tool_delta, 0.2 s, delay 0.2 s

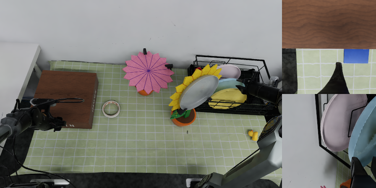R 509 676 439, -20 66 72, -1 73 -68, 18. L -312 768 249, 0 98 20, 100 0 -1, 55. Camera 893, 7 88 47, 100 -8 0

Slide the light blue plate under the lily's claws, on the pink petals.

R503495512500501500501 L500500500500500500501
